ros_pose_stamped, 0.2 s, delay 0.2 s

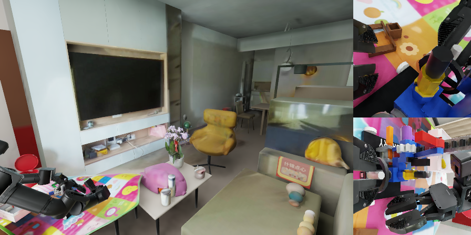R 433 -95 82, -14 86 -49, 99 15 -1, 12. L 522 0 45, 37 -57 -74, -66 40 -64, 19. Camera -243 -1218 1021, 89 39 -24, 41 -91 0
right_pose: {position: {x: 0.4327, y: -0.0955, z: 0.0819}, orientation: {x: -0.565, y: -0.653, z: -0.324, w: 0.387}}
right_gripper: {position: 0.0125}
left_pose: {position: {x: 0.5219, y: 0.0003, z: 0.0448}, orientation: {x: -0.410, y: 0.837, z: -0.360, w: 0.042}}
left_gripper: {position: 0.0190}

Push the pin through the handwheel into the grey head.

right_pose: {position: {x: 0.4315, y: -0.0961, z: 0.0804}, orientation: {x: -0.566, y: -0.653, z: -0.322, w: 0.386}}
right_gripper: {position: 0.0246}
left_pose: {position: {x: 0.5219, y: 0.0003, z: 0.0448}, orientation: {x: -0.411, y: 0.837, z: -0.360, w: 0.042}}
left_gripper: {position: 0.0187}
